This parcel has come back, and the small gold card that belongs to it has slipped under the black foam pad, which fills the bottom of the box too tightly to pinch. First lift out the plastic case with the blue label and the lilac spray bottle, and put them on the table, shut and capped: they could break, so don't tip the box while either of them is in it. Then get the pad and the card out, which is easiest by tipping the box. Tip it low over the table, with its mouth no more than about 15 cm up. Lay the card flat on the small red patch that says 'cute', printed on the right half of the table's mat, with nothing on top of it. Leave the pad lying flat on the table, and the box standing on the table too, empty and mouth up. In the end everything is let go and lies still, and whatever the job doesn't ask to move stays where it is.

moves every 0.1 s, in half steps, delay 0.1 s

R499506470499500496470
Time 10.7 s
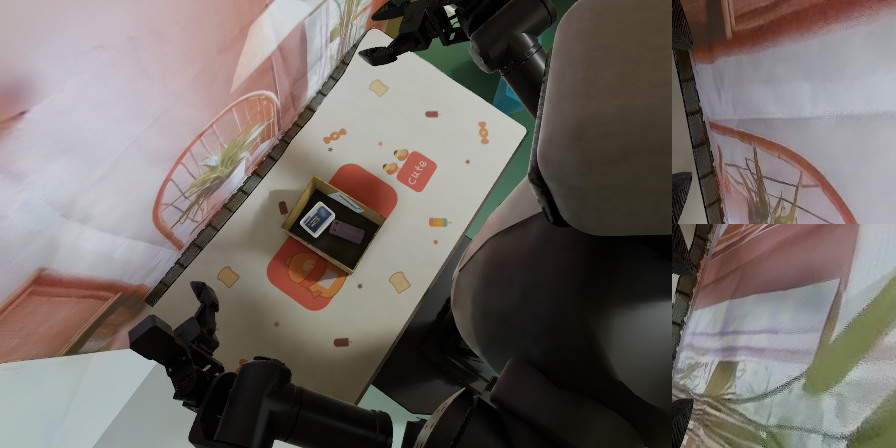C576 R511700409423558528533499594092e611662323 L416703267448559562577500564092e530663206

R497512440495502491470
R491516422494502489475
R492508449498500494489e530494502
R494508448496500495500e536492509
R504514442498500488500
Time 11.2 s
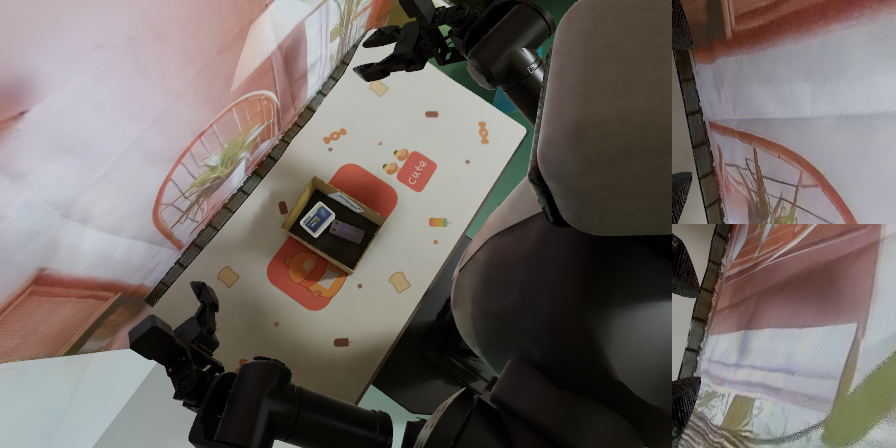C576 R511702397428564528535500594063e614662319 L416703267448559562577500564092e530663206

R492514421494498489500
R494508448495500494500
R492506449498500494500e512498498
R497512440497502490500e513496497
R494514423495500491500
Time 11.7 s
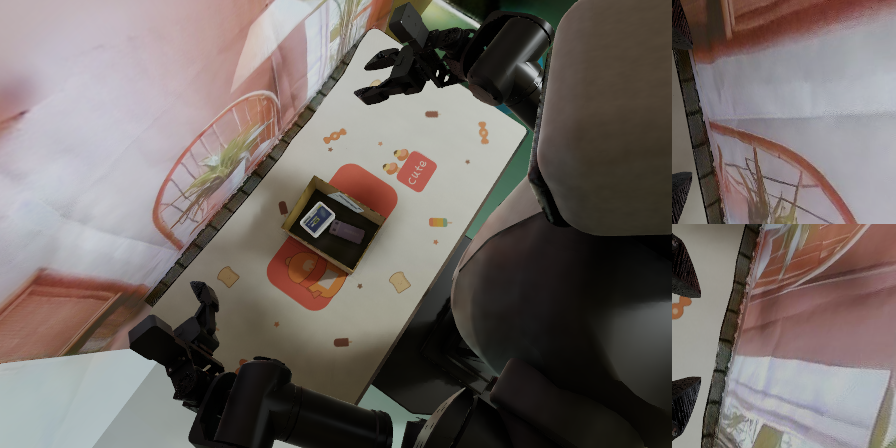C576 R511706382434571526537499593063e616661317 L416703267448559562577500564092e530663206

R492506449
R494510445495500494500
R499514439495502488500e495502494
R489510424495500491500e491502489
R492502452
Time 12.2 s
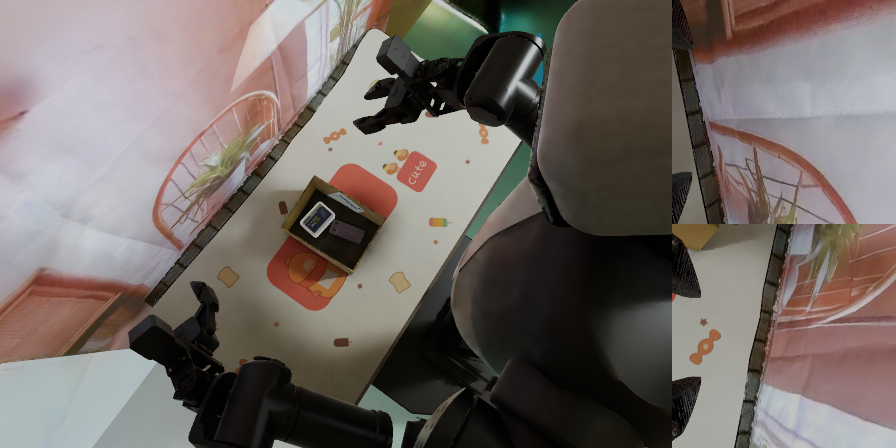C576 R510709367441577525538500592063e615661313 L416703267448559562577500564092e530663206

R494506451496500495500
R499514439494502489500
R489512421492500491500
R489504452
R492506449498500494500e489500486
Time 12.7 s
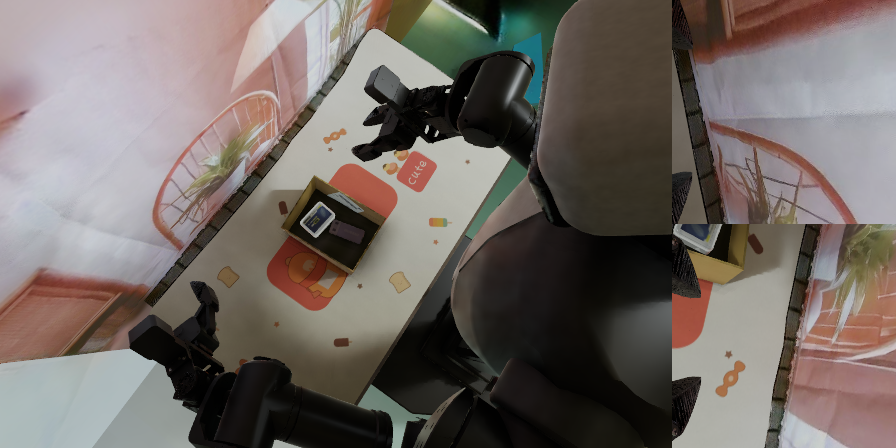C576 R510712352447582522539501592063e611662307 L416703267448559562577500564092e530663206

R497512440497504490500e482500478
R489510421492500491500
R494506451496500495500
R495508455498500494500
R497514440495502491500
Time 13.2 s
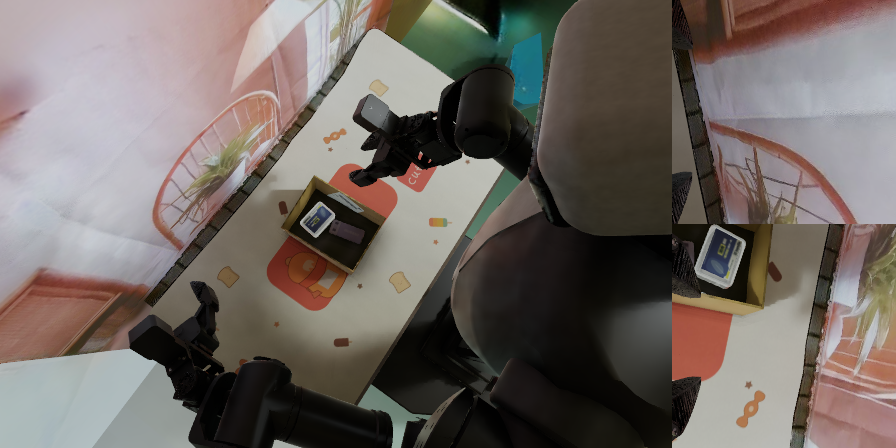C576 R509715338453586521540500591063e608662304 L416703267448559562577500564092e530663206

R495516431494502489500
R497510458496502493500
R496512454496500493500
R496512441495502491500
R495516427494500489500
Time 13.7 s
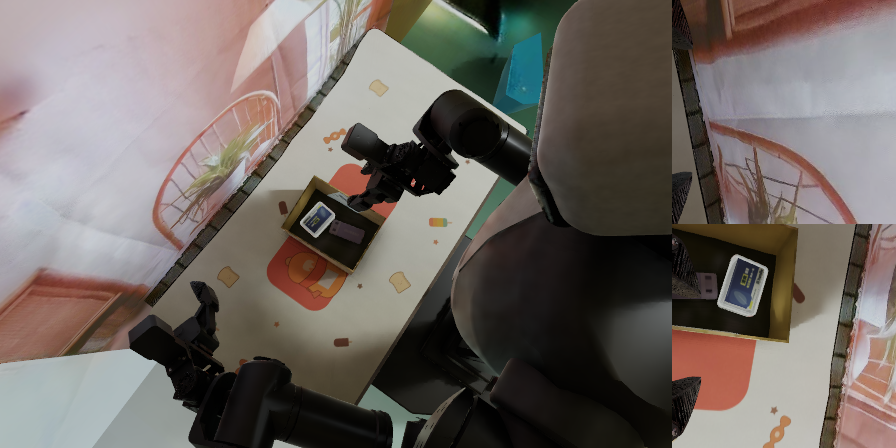C576 R509718324461590519543500590063e606662306 L416703267448559562577500564092e530663206

R496512454496500493500
R497510458496500495500
R496506464499502496500
R498506460498498494500
R497506468
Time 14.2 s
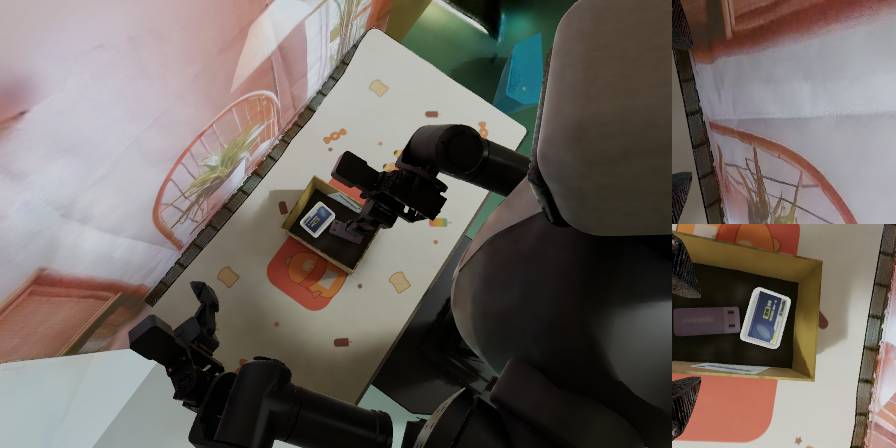C576 R508720312467593516544500590063e604663306 L416703267448559562577500564092e530663206

R497504477497500497500
R498504481e495502522
R496504485e496502527
R500504487500498497500
R500502484
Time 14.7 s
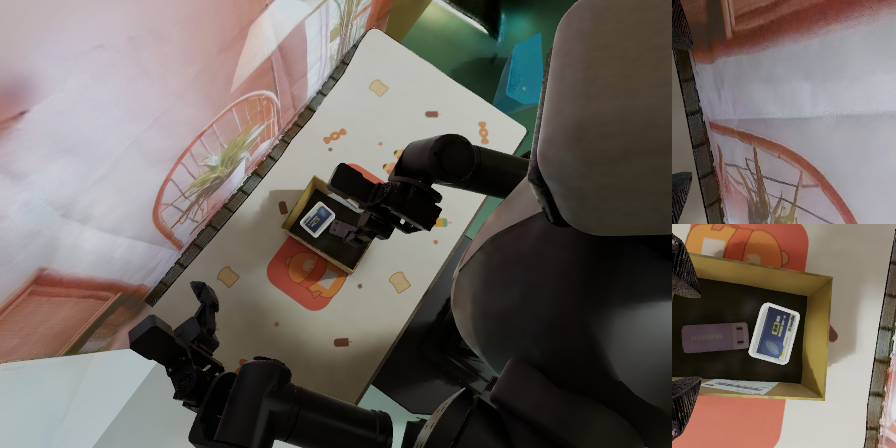C576 R508721307469594515544500590063e603663309 L416703267448559562577500564092e530663206

R497502484499500498500e495502522
R498502488e495502535
hold
hold
hold
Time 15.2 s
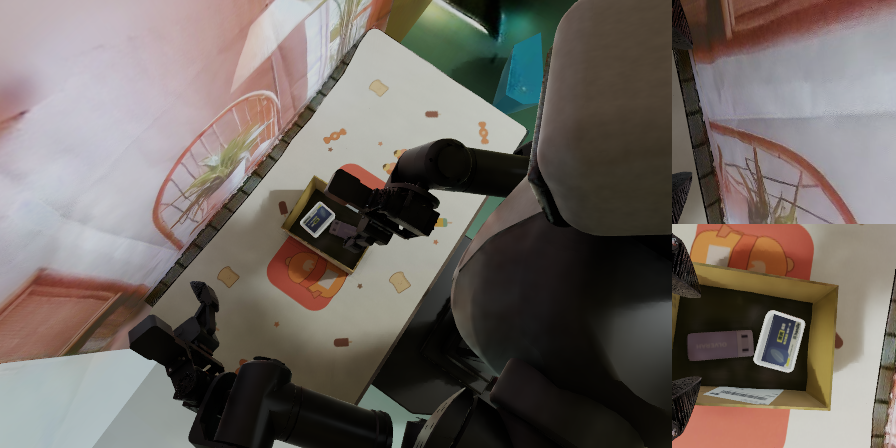C576 R507722305470594514544500590063e602663313 L416703267448559562577500564092e530663206

hold
hold
R505530503501496492485
R509560505501492486485
R507554505501494489488
R502552506502496493495e483498540
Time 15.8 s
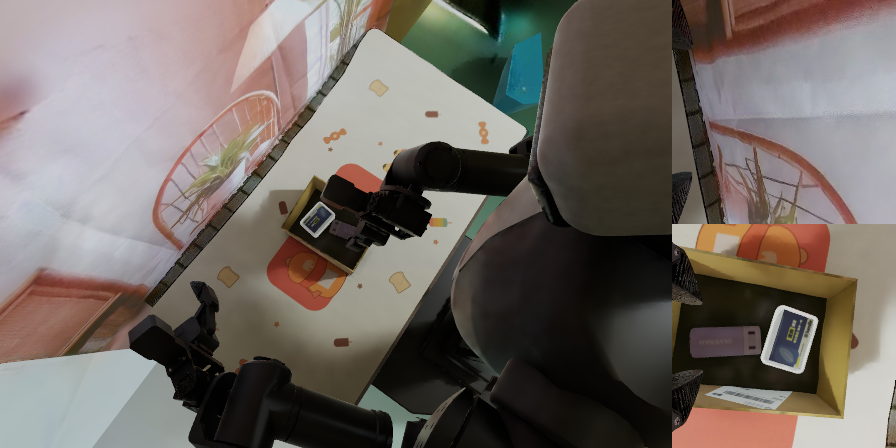C576 R509729305476596514541497591051e599663315 L416703267448559562577500564092e530663206

R499562508502494493500e480498548
R502550509502494493500
R494544508
R489546506
R495546509e483496530
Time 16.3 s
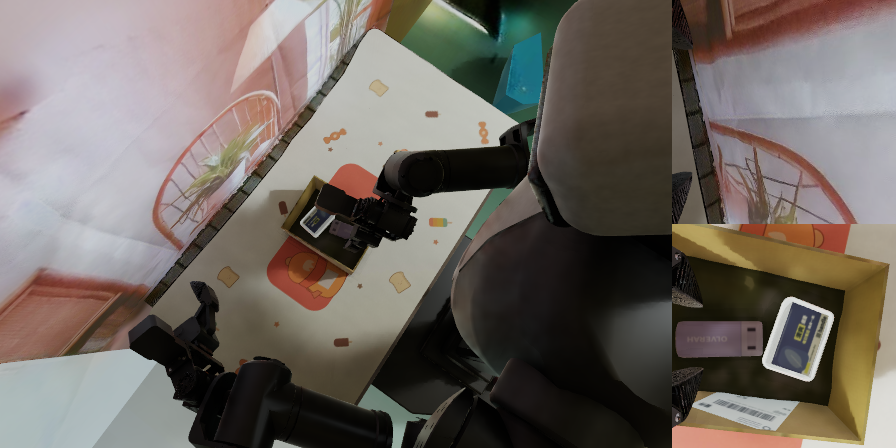C576 R508742307479597513538495592048e595663322 L416703267448559562577500564092e530663206

R497526505e487496531
R497520505
R493522501
R495522504
R494518502e487496519
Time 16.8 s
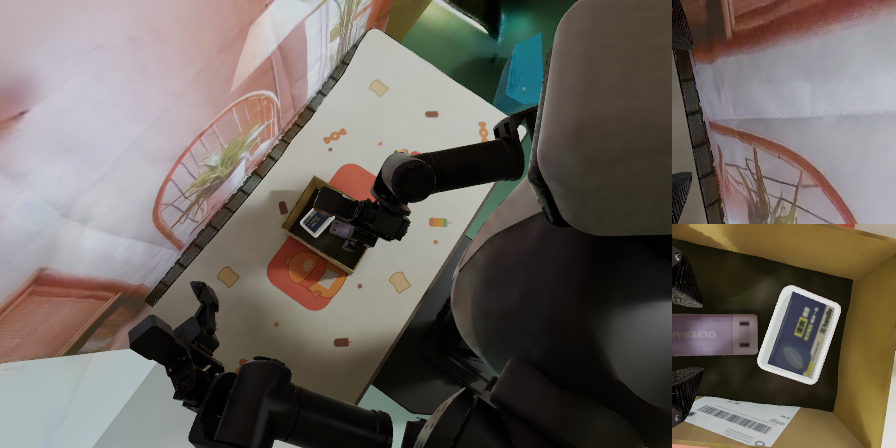C576 R507750308480597514538495592048e592662326 L416703267448559562577500564092e530663206

R494514499e486496521
R498514504
R497514503
R496514501
R496510501
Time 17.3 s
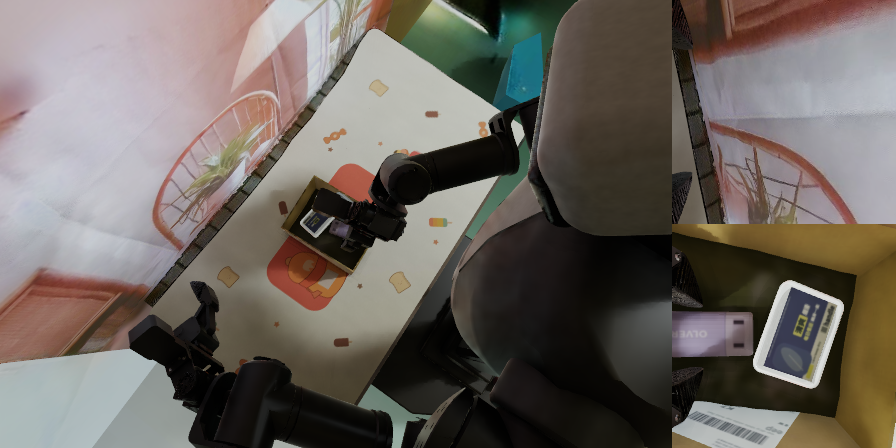C576 R506754309480597514538495592048e590662329 L416703267448559562577500564092e530663206

R497504497e492496512
R497500497e493496514
hold
hold
hold
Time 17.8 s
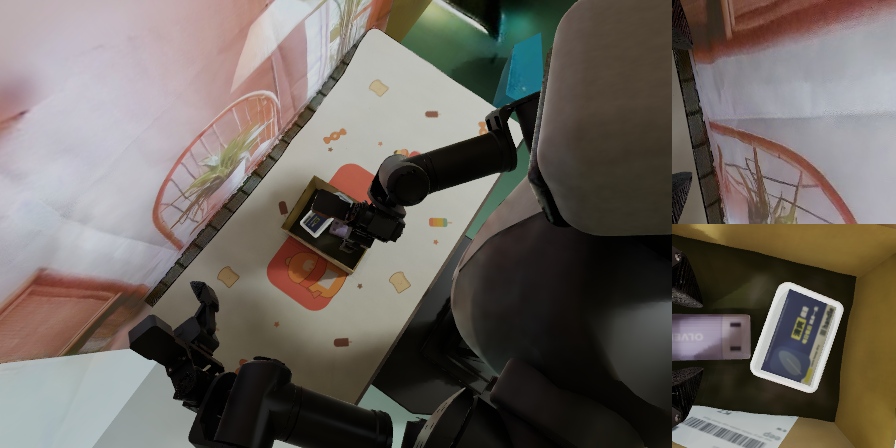C576 R506755308479597514538495592048e589661330 L416703267448559562577500564092e530663206

hold
R500500500500500500476
R500500500500500500476
R500500500500500500482
R500500500500500500489
R500500500500500500489
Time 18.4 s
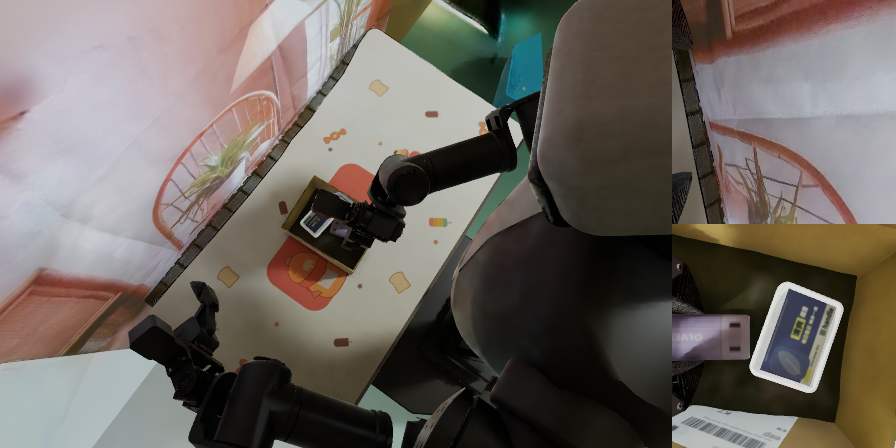C576 R506755308479597514538495592036e589661330 L416703267448559562577500564092e530663206

R500500500500500500489
R499452496
R498406491
R486384486
R488386489
R498402523497498503490
R502418553
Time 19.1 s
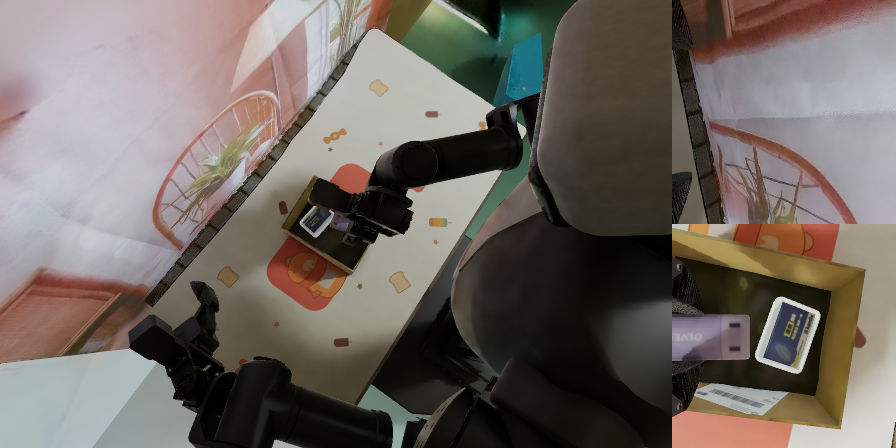C576 R506732307481597513537495593036e591661332 L416703267448559562577500564092e530663206

R507456582
R505484576500498503490e514476574
R511496574e516472577
R505496553
R504496543500498503490
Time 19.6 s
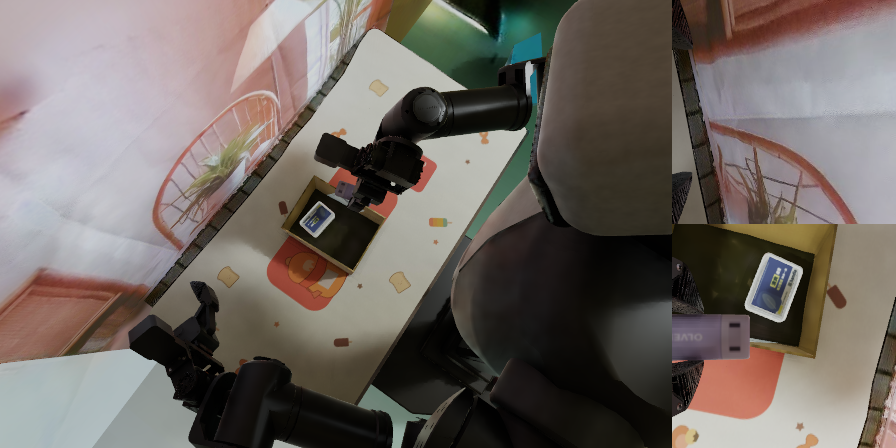C576 R509724325480597513536495593036e595657345 L416703267448559562577500564092e530663206

R509496555
R511496579501498502490
R504496549e509478539
R506496549e509476539
R510498556497496500490
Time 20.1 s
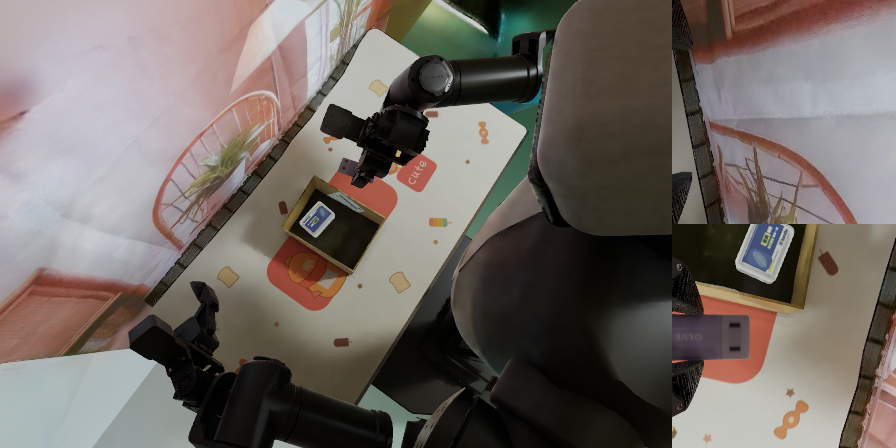C576 R511724338479597511534497594036e598652354 L416703267448559562577500564092e530663206

R512498575
R505496553
R505496550501500502490
R508498558498496501490
R512498581
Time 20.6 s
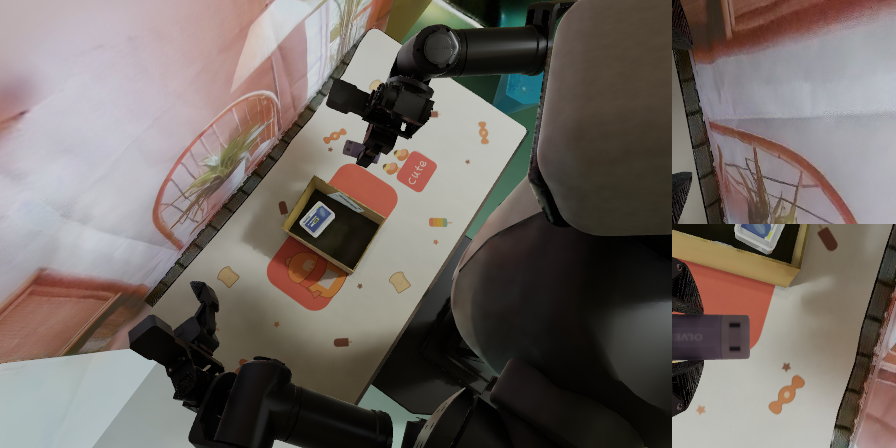C576 R514724351478597509531498595036e601646362 L416703267448559562577500564092e530663206

R505496553
R506496549500498503490
R508498558
R513498582
R505496550
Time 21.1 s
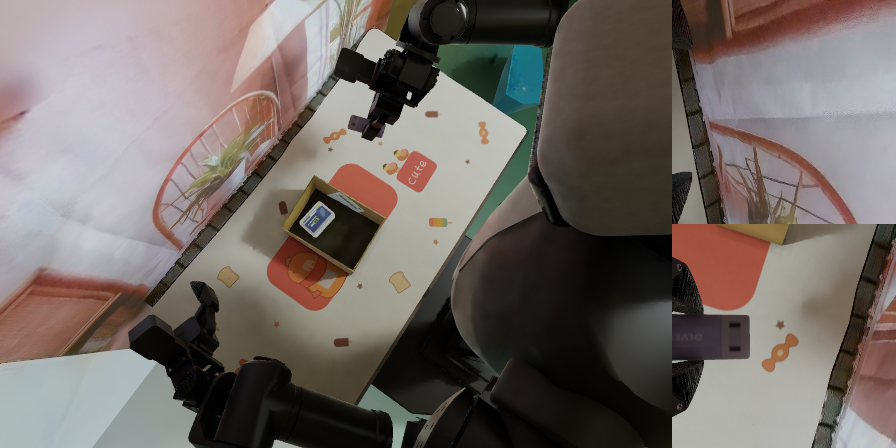C576 R517724367477597508530499595036e604640369 L416703267448559562577500564092e530663206

R507508546500498500490
R509522552
R516526570500498500490
R509542549
R506556536
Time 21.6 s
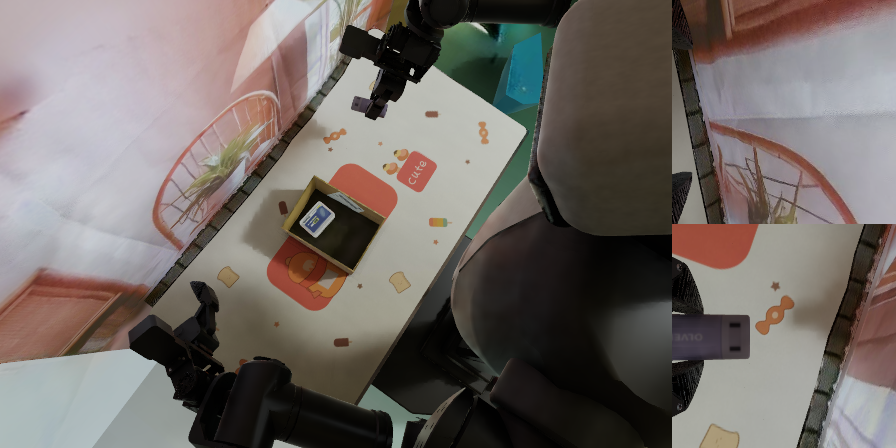C576 R519729382476597507529500596036e605636372 L416703267448559562577500564092e530663206

R508560522
R502564509
R498566501
R501562492
R501536494
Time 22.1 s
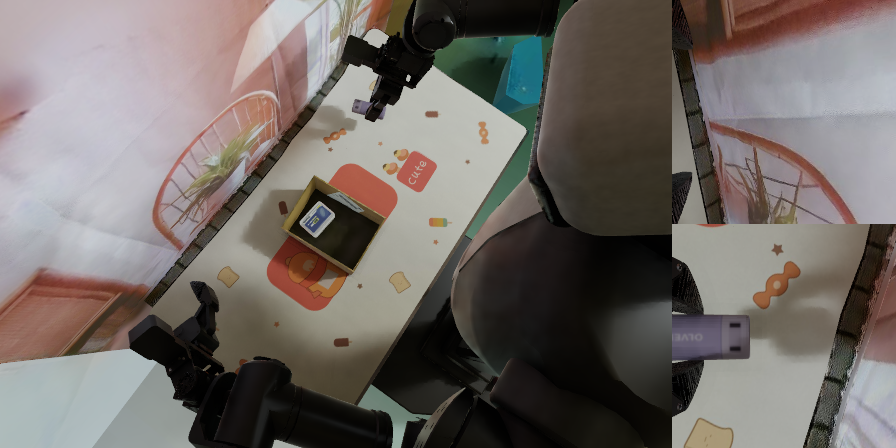C576 R520745387476597507529500596036e601638371 L416703267448559562577500564092e530663206

R499528496
R493530498
R498532494
R498524494
R497518497
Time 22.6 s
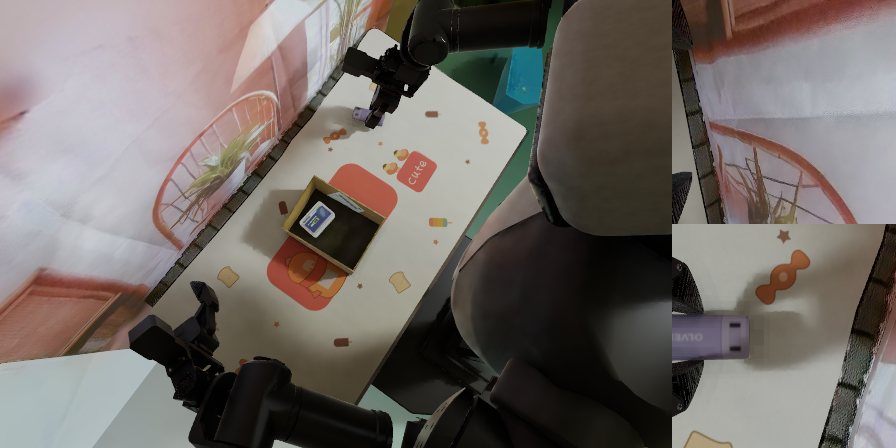C576 R521753387477597507529500596036e598640369 L416703267448559562577500564092e530663206

R496516495
R496516495
R495514494
R496514495
R496510495
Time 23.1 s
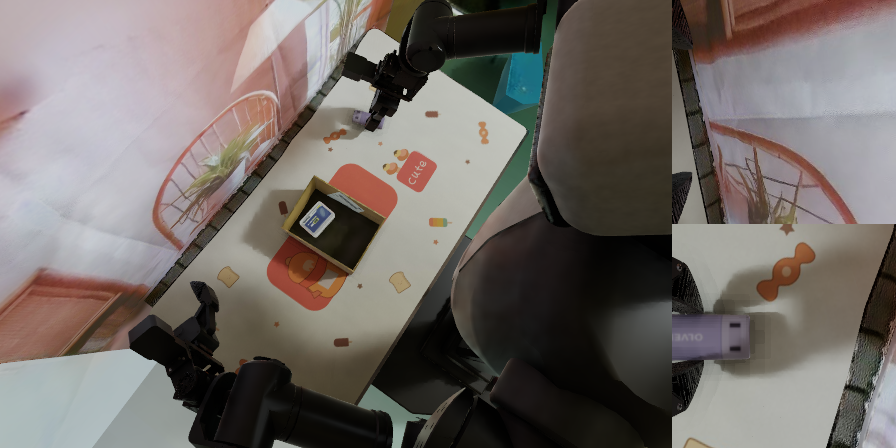C576 R521757387477597507529499596036e597641368 L416703267448559562577500564092e530663206

R496506495
R495502497
R493500495
R495498497
R496498495
R496500495
R497500497
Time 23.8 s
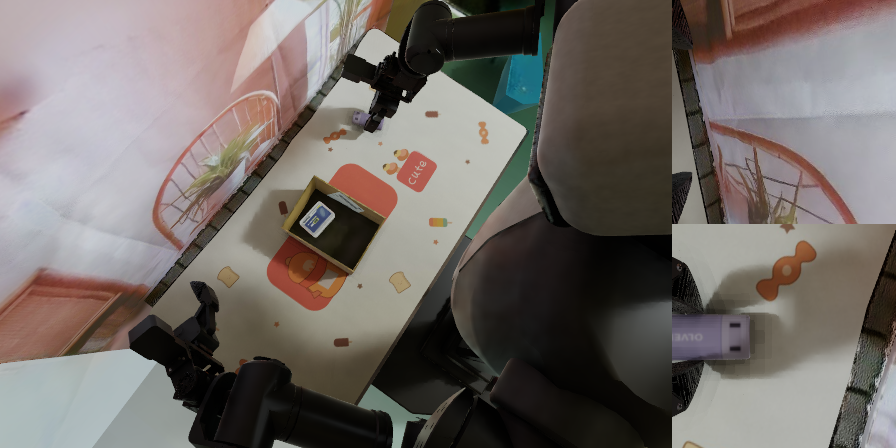C576 R521758387477597507529500596036e596642367 L416703267448559562577500564092e530663206

hold
hold
hold
R499500498500500500531
R499500498500500500531
R500500500500498500525
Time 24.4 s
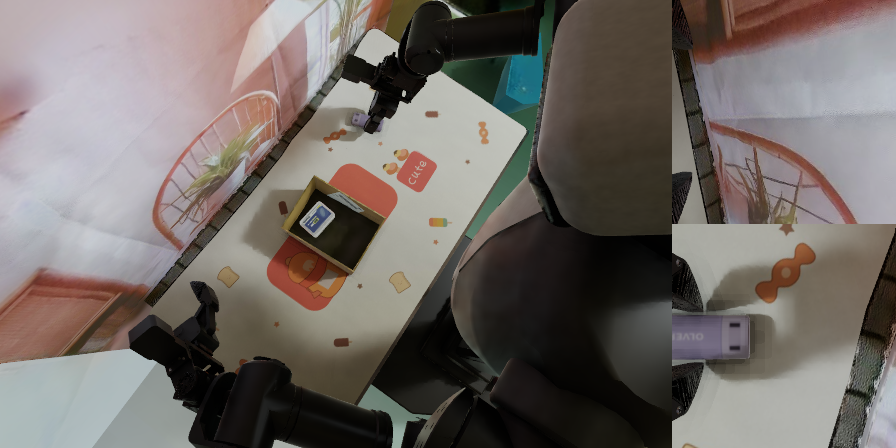C576 R520758386477597507528500596048e596642367 L416703267448559562577500564092e530663206

R500500500500500500510
hold
hold
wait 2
R503452497501490502500
R506404495503482503500
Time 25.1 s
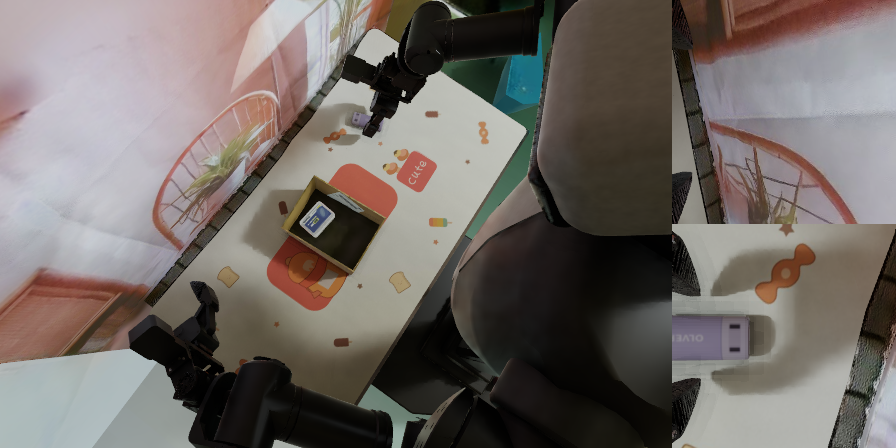C576 R521757386477597506527500596065e597641368 L416703267448559562577500564092e530663206

R500384497505476506500
R497386487505472506500
R488402460506468508500
R477416444508464509500e523478512
R474452431506466508500e508498501
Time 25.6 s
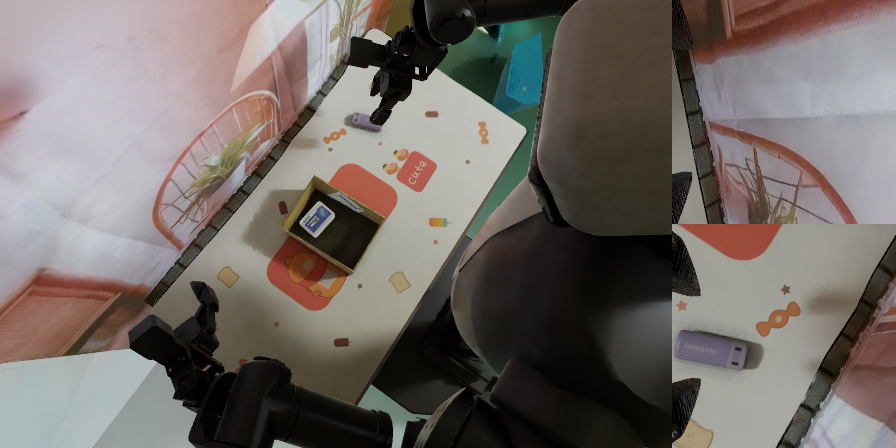C576 R520730380470595504503496600065e607630376 L416703267448559562577500564092e530663206

R473476432505472506500
R481488438504474505500
R474492433502474506500
R474498433504476505500
R473502426504474505500
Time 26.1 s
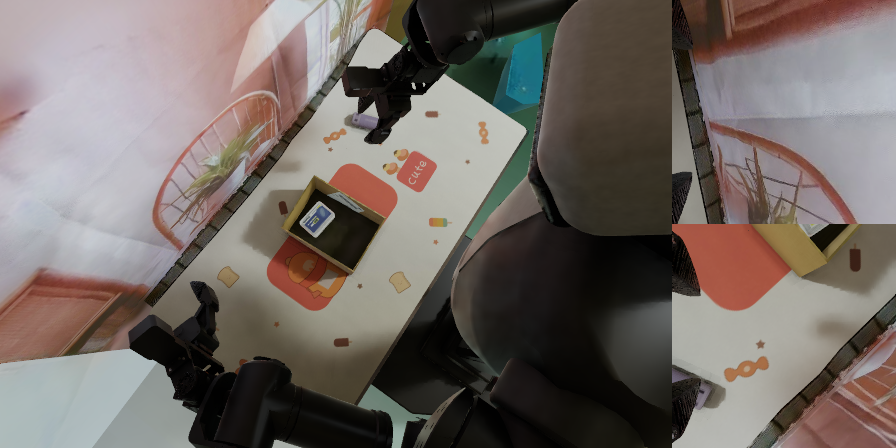C576 R513725364464593500478491597065e607631376 L416703267448559562577500564092e530663206

R483502454503484503500
R483502454503484503500
R476502445504478505500
R472502425503474503500
R483502454503484503500e483516488
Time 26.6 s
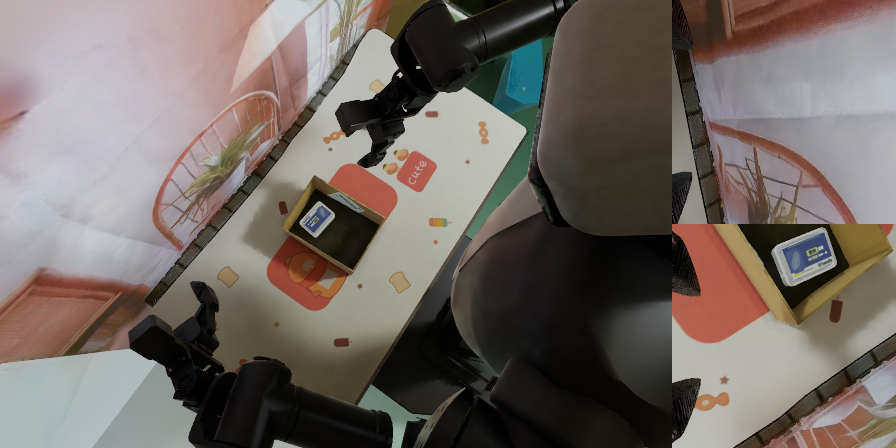C576 R507725349462592496461487591065e601634374 L416703267448559562577500564092e530663206

R483500454503484503500e486514489
R480504444504478505500
R473500429502476506500
R486502455503484503500
R488502463501486502500
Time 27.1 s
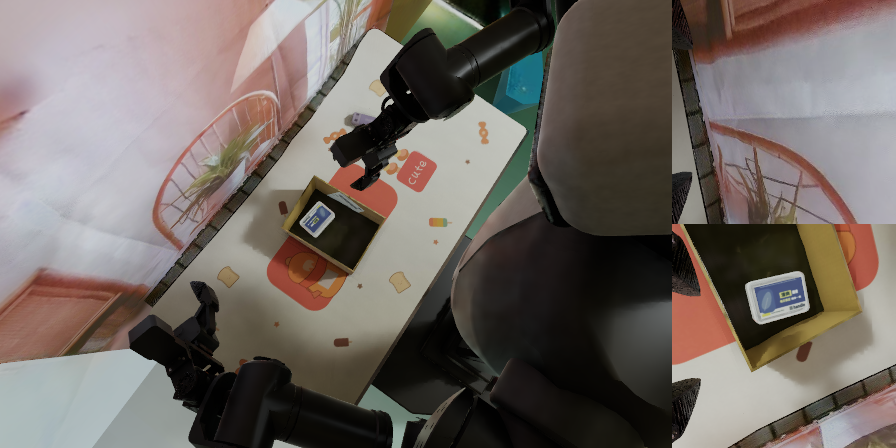C576 R502725336459591492447483583065e595637372 L416703267448559562577500564092e530663206

R486502467503486500500
R485500466503488503500
R490500475503492503500
R494502479501492502500
R492500484501492502500
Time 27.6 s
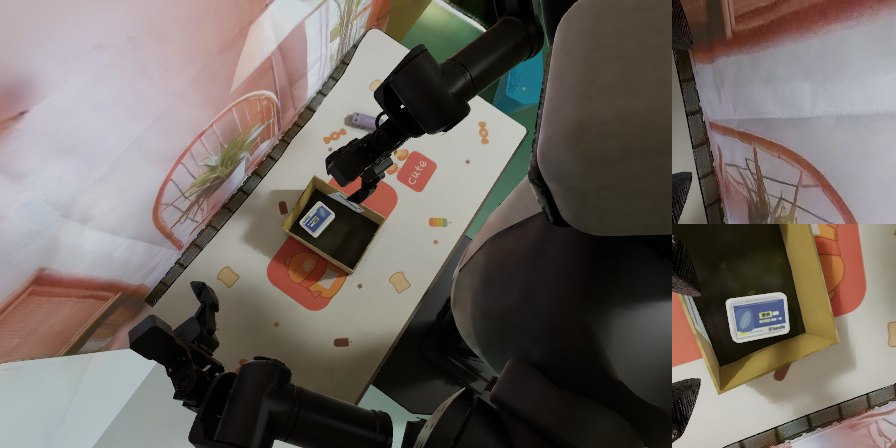C576 R499725328458590489439481577065e590637371 L416703267448559562577500564092e530663206

R494500487
R494502487501496502500
R494502487501494502500
R494502487503494500500
R496500493
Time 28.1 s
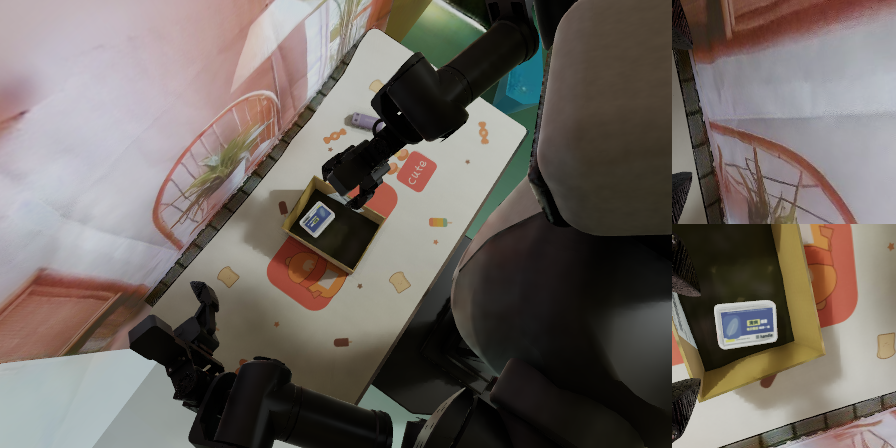C576 R497725324458590488436479574065e588638370 L416703267448559562577500564092e530663206

hold
hold
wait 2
R491528495503496497500
R481556490507490496500
R483560486508490494500
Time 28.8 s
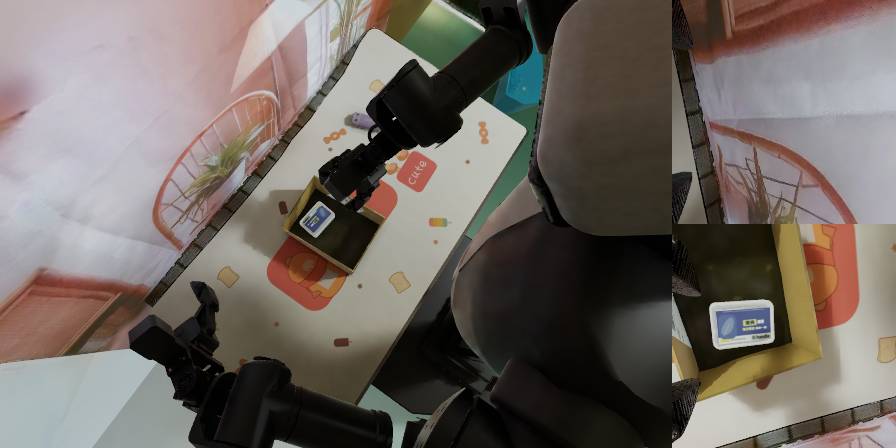C576 R495729323459590489433478571065e585639369 L416703267448559562577500564092e530663206

R486560489508492494500
R480562488507492496500
R488552492505494496500
R492544494
R490540498
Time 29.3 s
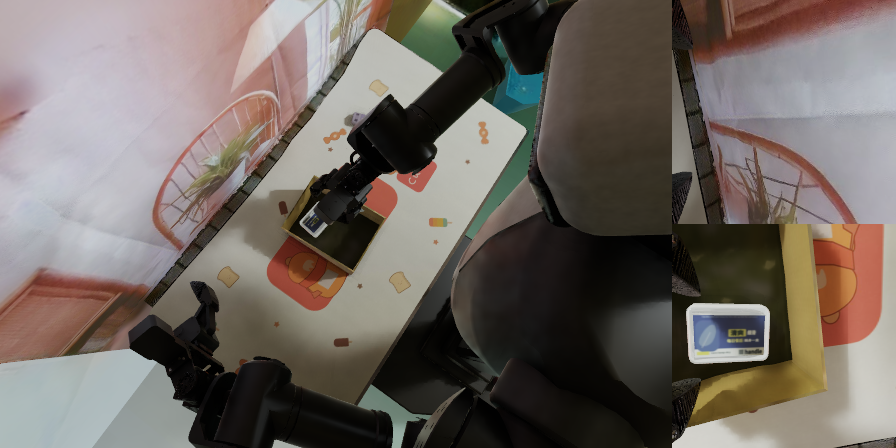C576 R491742320463592491428477565065e576642363 L416703267448559562577500564092e530663206

R495540494
R501526494
R501520494
R496520495
R499522496
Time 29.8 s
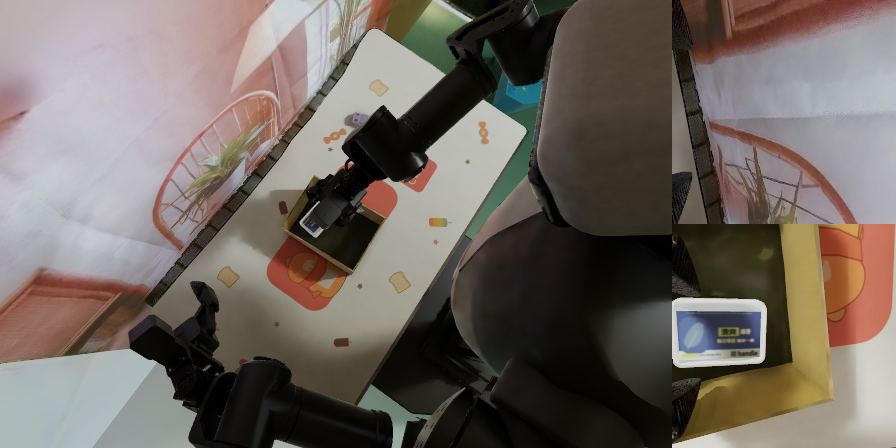C576 R489750320462592492428476565065e573644359 L416703267448559562577500564092e530663206

R500518497
R502516496
R501516494
R501516494
R501512494
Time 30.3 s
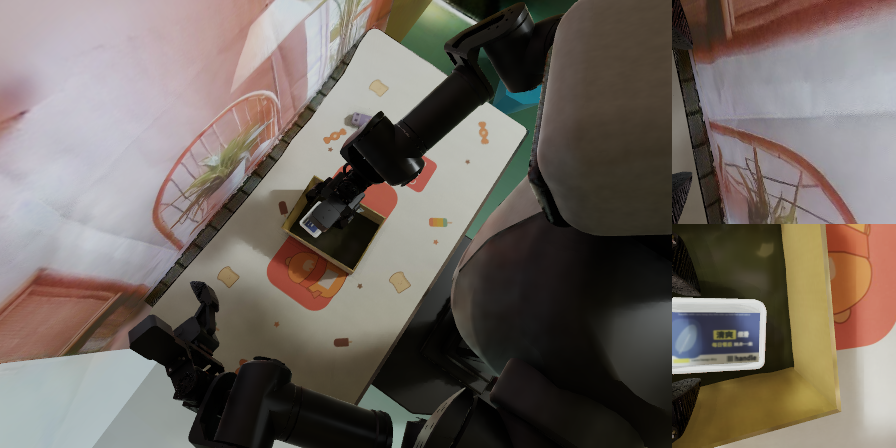C576 R488754320462592492428476565065e572645356 L416703267448559562577500564092e530663206

R502508496e504508489
R502504496
R503504497
R503502497
R503502497
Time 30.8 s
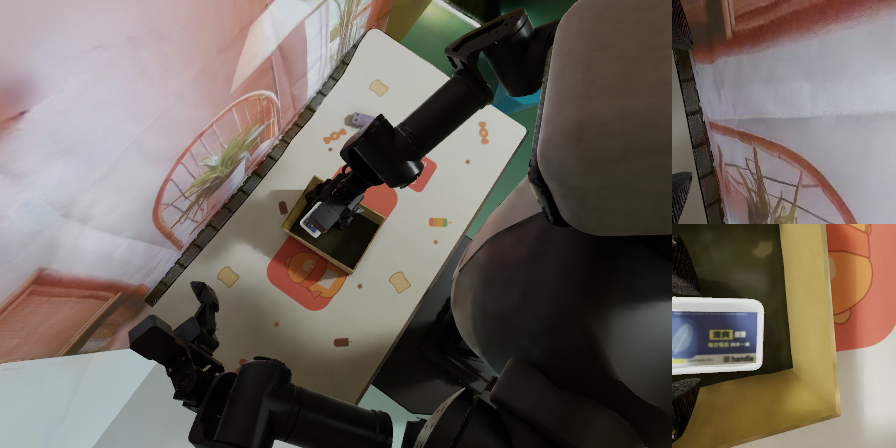C576 R488755319462592492428476565066e572646355 L416703267448559562577500564092e530663206

R503502497
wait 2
R505500496494500492478
R508500494487500485478
R503498497491500489484
R498498504499500498487
R497500503500500500487
